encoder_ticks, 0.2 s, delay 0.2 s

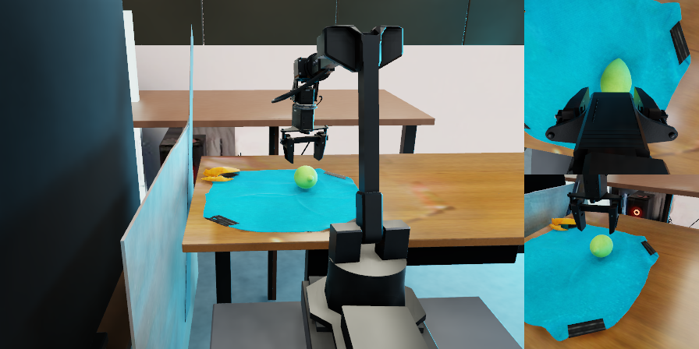R joints 10 13 1 0 74 -9, 348 60 73, -1 0 -100, 34 -94 0, 56. Camera -554 138 358, 94 1 -34, 1 -100 0
2163,2192,2057,2046,2892,1943,56

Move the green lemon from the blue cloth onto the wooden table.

2153,2203,2043,2048,2896,1943,56
